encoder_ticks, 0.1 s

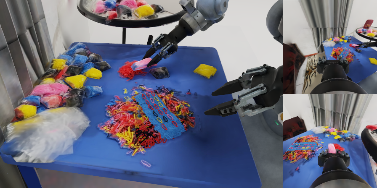R joints -36 41 -47 102 56 -2 32, 449 -87 46, 73 36 -58, 44 -90 0, 40. L joints 118 -64 -67 -135 -26 30 27, 306 324 225, 74 -23 -62, -34 -94 -5, 64. Camera 420 707 558, 4 -77 -64, -100 -6 1
1633,2513,1511,3211,2683,2025,2410,40,3390,1324,1283,517,1757,2384,2355,64

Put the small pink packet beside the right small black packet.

1652,2425,1470,3229,2605,2044,2228,0,3319,1477,1401,590,1763,2393,2342,23
